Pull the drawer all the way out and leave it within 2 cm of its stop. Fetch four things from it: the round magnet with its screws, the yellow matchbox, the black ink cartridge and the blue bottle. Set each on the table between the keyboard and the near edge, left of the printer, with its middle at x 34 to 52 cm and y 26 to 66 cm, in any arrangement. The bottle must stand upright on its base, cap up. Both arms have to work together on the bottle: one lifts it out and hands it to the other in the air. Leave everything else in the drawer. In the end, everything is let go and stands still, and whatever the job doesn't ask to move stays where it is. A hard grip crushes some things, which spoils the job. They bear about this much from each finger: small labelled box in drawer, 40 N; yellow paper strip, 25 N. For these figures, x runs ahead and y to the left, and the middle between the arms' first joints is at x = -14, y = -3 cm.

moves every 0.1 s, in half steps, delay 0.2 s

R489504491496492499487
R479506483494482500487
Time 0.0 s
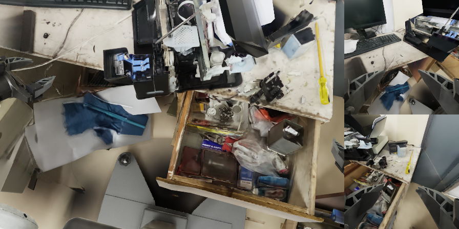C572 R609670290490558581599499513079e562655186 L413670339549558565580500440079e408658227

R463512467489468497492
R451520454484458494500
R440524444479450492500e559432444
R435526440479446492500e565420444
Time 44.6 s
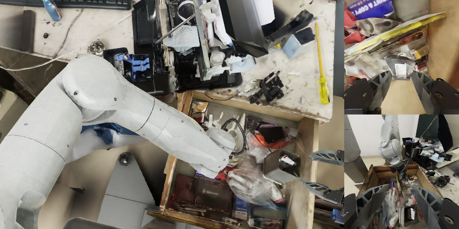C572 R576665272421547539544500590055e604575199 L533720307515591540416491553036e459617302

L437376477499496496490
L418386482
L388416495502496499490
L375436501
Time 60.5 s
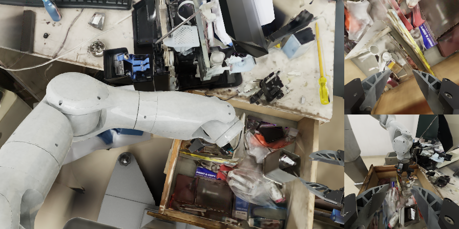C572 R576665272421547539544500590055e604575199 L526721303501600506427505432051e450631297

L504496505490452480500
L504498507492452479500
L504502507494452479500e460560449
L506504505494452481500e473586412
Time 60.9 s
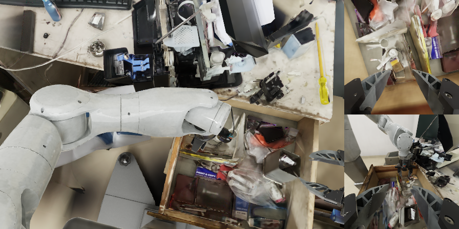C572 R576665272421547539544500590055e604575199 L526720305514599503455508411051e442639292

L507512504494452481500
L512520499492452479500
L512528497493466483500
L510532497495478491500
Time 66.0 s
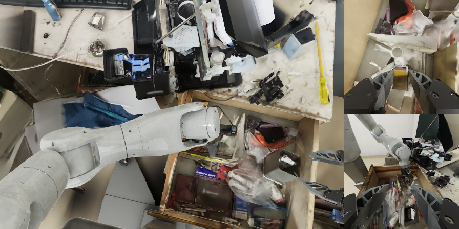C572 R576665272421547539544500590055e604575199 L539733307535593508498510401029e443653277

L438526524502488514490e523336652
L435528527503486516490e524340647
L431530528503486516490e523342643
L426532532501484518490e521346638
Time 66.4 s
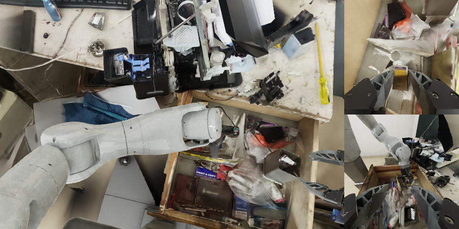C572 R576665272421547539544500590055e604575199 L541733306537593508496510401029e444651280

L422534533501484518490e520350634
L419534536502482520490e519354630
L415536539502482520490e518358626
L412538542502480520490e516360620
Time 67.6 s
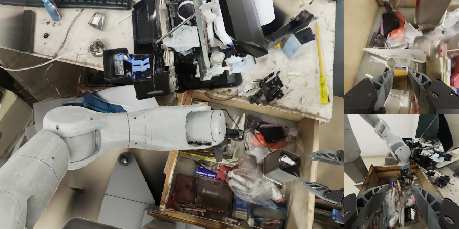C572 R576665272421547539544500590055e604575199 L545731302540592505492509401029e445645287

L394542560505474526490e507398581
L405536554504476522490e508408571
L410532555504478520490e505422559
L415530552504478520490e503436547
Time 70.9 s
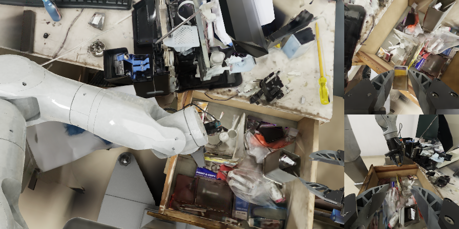C572 R576665272421547539544500590055e604575199 L514691296524595519534510407029e422620301

L367470524501478498490e370434448
L363478529502478499490
L363484529500476500490
L366486541500476500490
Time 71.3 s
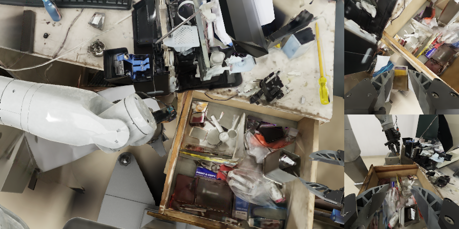C572 R576665272421547539544500590055e604575199 L487684302520595523549511413029e397608293

L369486550500476500490
L377486571502474499490
L383486584502474499490
L394486601502472499490
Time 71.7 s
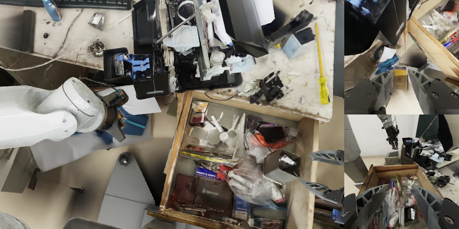C572 R576665272421547539544500590055e604575199 L460682310516595526562510422029e377600273

L402484614502472501490
L421486629502474501490
L436486637502474499490
L456492644502474499490
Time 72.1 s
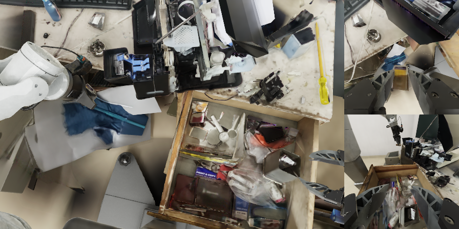C572 R576665272421547539544500590055e604575199 L440680330511595528575510435029e373597265

L466496647502474499490
L477508644502474499490e562490590
L478516646502472499490e575486593
L476530632501476504490
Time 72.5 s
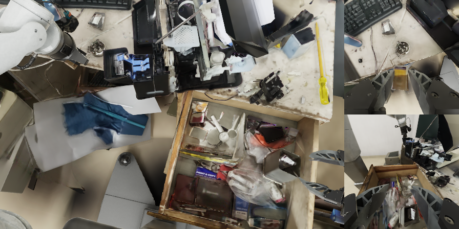C572 R576665272421547539544500590055e604575199 L432680358507595530586510449029e381599278

L478540617501476502490
L483552580500482500490
L486556552501488502490
L490552522499494502490e541506526
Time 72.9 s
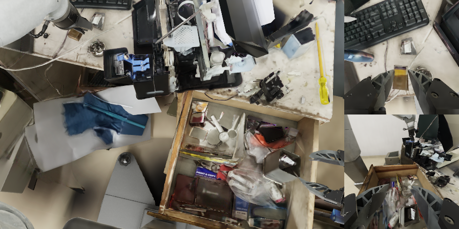C572 R576665272421547539544500590055e604575199 L429685383502595531593510464029e395599294

L498544507e528500517
L493528504
L499520502
L502512499
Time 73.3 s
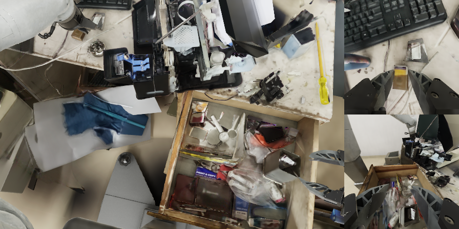C572 R576665272421547539544500590055e604575199 L427695387500595531594511468029e403601299

L502506499
hold
hold
hold
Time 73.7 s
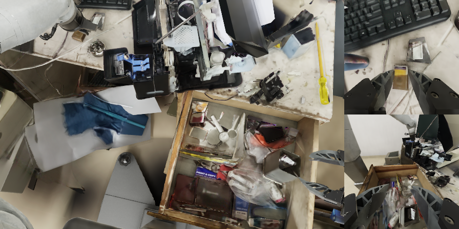C572 R576665272421547539544500590055e604575199 L427696388500595531594511468029e404601299

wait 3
L501500498500500500518
L501498498500500500518
L501484498500500500514
L503472495
L504450491
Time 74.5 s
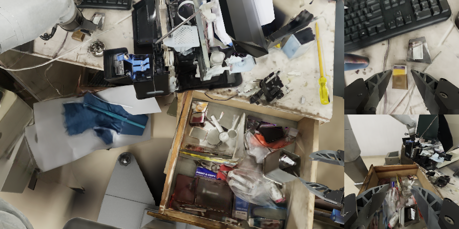C572 R576665272421547539544500590055e604575199 L427696387499595531594511468045e403601299

L504438486e475454486
L510432468e462448476
L506432450
L508444440
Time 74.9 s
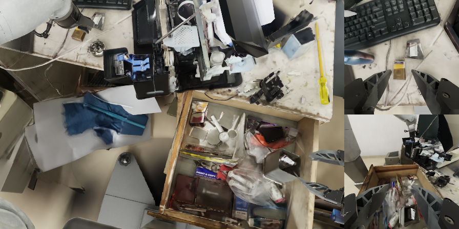C572 R576665272421547539544500590055e604575199 L427687384499595531594511468047e399596296

L512452442
L513464457
L512472469e482474480
L508482485e493478492
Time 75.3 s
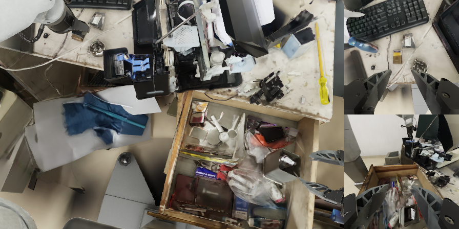C572 R576665272421547539544500590055e604575199 L428678373499595531594512468047e390590289

L499492496
hold
hold
hold
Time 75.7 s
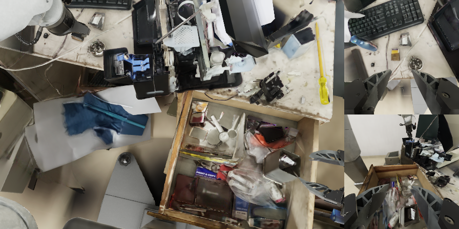C572 R576665272421547539544500590055e604575199 L429675370499595531594511468047e388588287

R492514509499504498492
R484528517497506497492
R465552531493514492484
R457570546489522484484
R440586553485526484484
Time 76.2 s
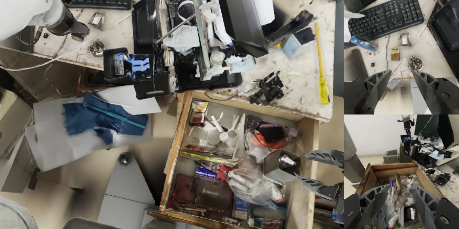C572 R575670274424551542548500588047e605577199 L429675370499595531594511468047e388588287

R434594561484528482490
R431596564485530484495
R431594566483530486500
R432594567482530487500
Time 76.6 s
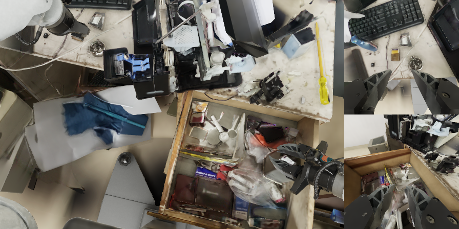C572 R566689285443566549565501576028e606590199 L429675370499595531594511468047e388588287

R432590574484532488500
R437580570485528492500
R442578558486524494500
R459564551488520495500
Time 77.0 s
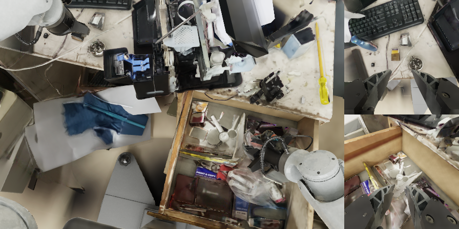C572 R555710297463579548581502559028e601621200 L429675370499595531594511468047e388588287

R462554540489514497500
R478540531493510496500e458552529
R482532524496506499500e466538520
R491516513
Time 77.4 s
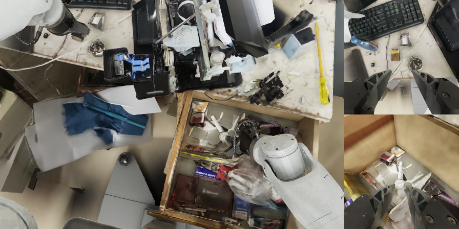C572 R547723306473585545588503548028e591639208 L429675370499595531594511468047e388588287

R499506504
hold
hold
hold
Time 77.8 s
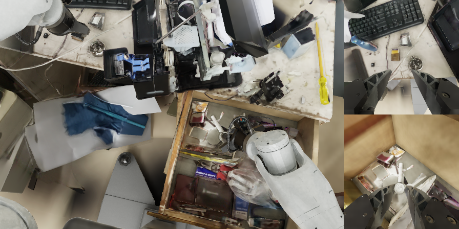C572 R545726308474586544589504546028e587644211 L429675370499595531594511468047e388588287

hold
R493512506
R487524512
R479532514
R480536518
R484532515
R489526513
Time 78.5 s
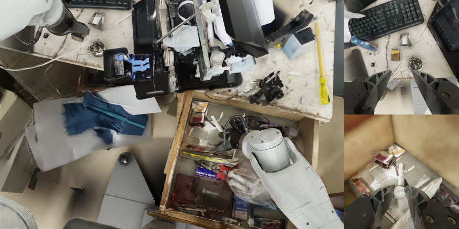C572 R543731311474586544589503546028e584646213 L429675370499595531594511468047e388588287

R493520510
R493518510
R495510506
R498504501
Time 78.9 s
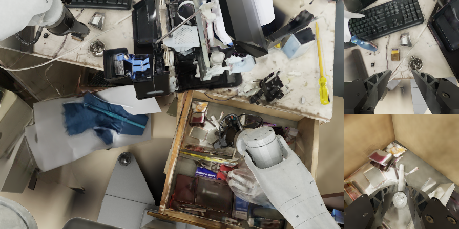C572 R541736313474586544589503546028e581649217 L429675370499595531594511468047e388588287

hold
hold
R500500500501500498492
R500500500501500498492
R498500499500498500485
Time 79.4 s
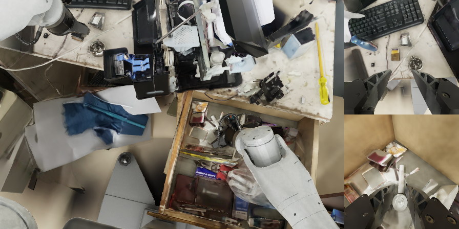C572 R541736314474586545589503546026e581649217 L429675370499595531594511468047e388588287

R498500499500498500487
R500500500500500500489
R502500501500500500493
R502500501500500500494
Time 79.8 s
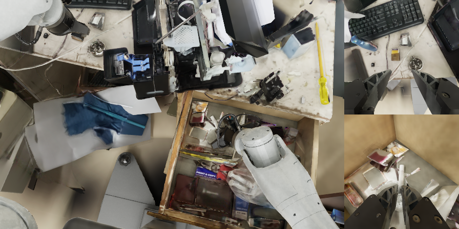C572 R540737314474586544588503546008e581649217 L429675370499595531594511468047e388588287

R502500499500500500495
R500500500500500500495
R496488501500504500493
R494476500500508500493
R479478500501526502493
R466488499501540502493
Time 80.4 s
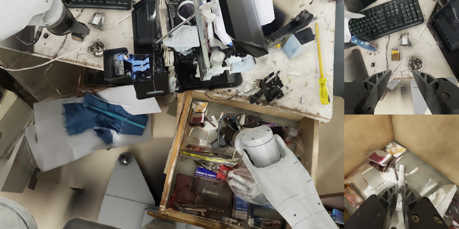C572 R541735314475586545589502545008e579650216 L429675370499595531594511468047e388588287

R448496494501548504493
R449500496501552504493
R452508493499542504493
R463516494497532505493
